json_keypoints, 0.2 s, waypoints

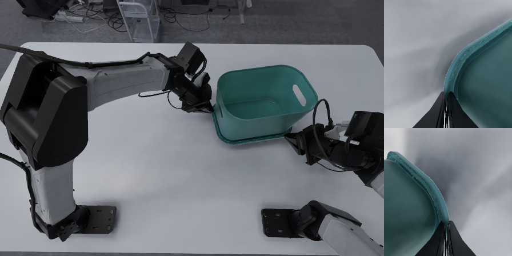R 244 -314 60, 57 29 -77, -67 -38 -64, 5. L 344 -66 48, -7 -63 -78, -5 -77 63, 5. Camera 56 -8 555, 39 1 -92, 2 -100 0
{"right": {"points": [176.0, -349.4, 152.8, 252.5, -309.4, 68.5, 235.4, -319.0, 52.3]}, "left": {"points": [351.7, 8.8, 141.6, 343.3, -76.2, 56.4, 344.5, -56.8, 40.6]}}

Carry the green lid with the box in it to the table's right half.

{"right": {"points": [168.2, -387.0, 148.4, 241.2, -347.7, 61.0, 227.8, -355.6, 48.5]}, "left": {"points": [348.8, -37.2, 150.0, 344.0, -121.1, 63.7, 345.2, -105.3, 50.7]}}
